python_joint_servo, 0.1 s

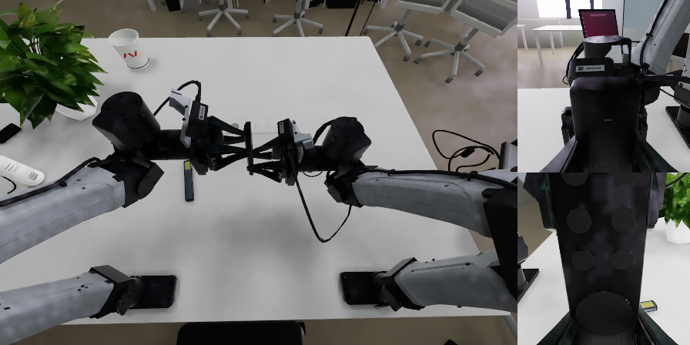R joints 29 96 38 56 -61 0, 261 7 201, -1 100 -2, 100 1 -2, 35. L joints -25 83 42 40 65 0, 262 22 266, 1 -100 -1, -100 -1 1, 34. Camera 55 -2 567, 44 -1 -90, -2 -100 0
right.servo_j([0.510, 1.676, 0.662, 0.985, -1.072, -0.003])
right.gripper.move(0.035)
left.servo_j([-0.430, 1.448, 0.739, 0.693, 1.138, 0.005])
left.gripper.move(0.034)

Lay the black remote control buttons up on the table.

right.servo_j([0.505, 1.668, 0.665, 0.973, -1.076, -0.005])
right.gripper.move(0.000)
left.servo_j([-0.428, 1.448, 0.739, 0.689, 1.140, 0.006])
left.gripper.move(0.000)
